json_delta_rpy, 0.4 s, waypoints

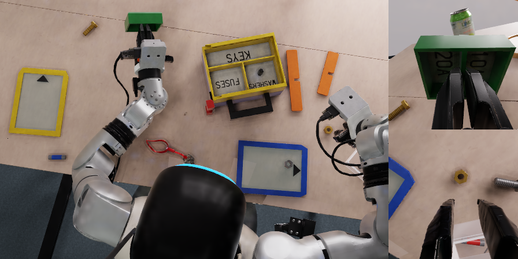R 298 -248 63, 14 15 -98, 78 -62 2, 24. L 387 229 84, 90 43 0, 42 -87 -27, 4. Camera 56 7 920, 17 6 -98, 30 -95 0

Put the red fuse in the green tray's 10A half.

{"right": {"position": {"x": -19.9, "y": -25.2, "z": 12.0}, "rotation": {"roll": -8.8, "pitch": 3.8, "yaw": 26.0}}, "left": {"position": {"x": -4.1, "y": -56.4, "z": 21.9}, "rotation": {"roll": 18.4, "pitch": 9.9, "yaw": -17.9}, "grip": 0.00}}
